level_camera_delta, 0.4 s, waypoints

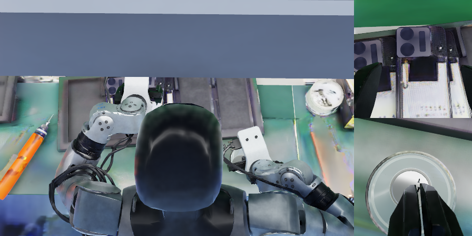R 163 1003 262, -13 88 46, 96 0 27, 2. L -79 926 412, 7 71 70, 100 -1 -10, 66. Camera 1044, 0 94 34, 100 0 0

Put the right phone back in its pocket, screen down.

R498503499499499500515 L500500500500500500499
